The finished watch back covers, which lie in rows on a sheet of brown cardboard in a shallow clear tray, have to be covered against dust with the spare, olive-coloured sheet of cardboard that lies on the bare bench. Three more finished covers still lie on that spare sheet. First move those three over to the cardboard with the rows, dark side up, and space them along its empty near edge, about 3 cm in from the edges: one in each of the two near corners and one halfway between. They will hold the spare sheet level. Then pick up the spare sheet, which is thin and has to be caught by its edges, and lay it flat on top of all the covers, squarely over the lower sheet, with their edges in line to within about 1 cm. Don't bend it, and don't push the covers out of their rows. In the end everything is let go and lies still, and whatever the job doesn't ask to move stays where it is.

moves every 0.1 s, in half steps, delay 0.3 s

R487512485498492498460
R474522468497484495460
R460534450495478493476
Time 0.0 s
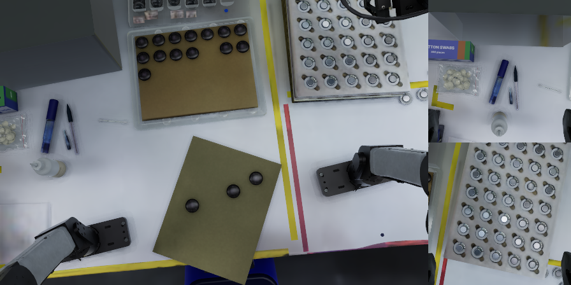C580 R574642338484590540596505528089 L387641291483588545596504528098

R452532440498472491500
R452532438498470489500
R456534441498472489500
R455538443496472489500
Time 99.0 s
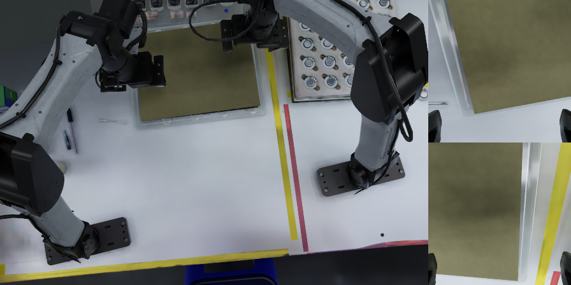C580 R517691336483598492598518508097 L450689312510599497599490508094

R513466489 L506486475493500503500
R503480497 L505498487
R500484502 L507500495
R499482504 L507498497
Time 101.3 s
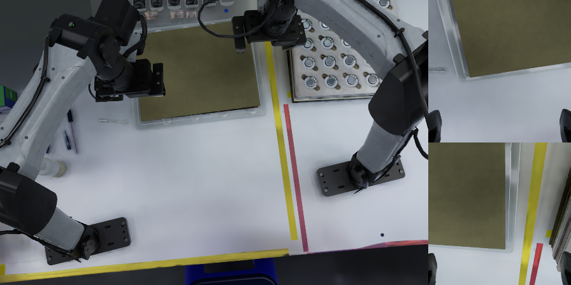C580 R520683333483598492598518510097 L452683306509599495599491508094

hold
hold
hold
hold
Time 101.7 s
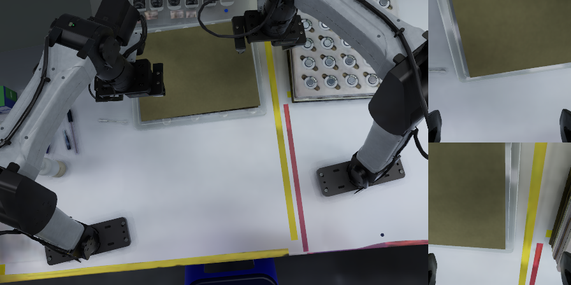C580 R520683333483598492598518510097 L452683306509599495599491508094

hold
hold
hold
hold
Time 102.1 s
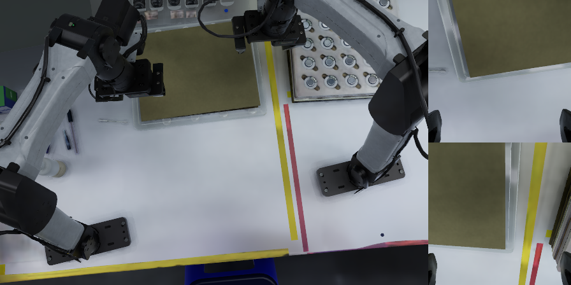C580 R520683333483598492598518510097 L451683306509599495599491508094

done
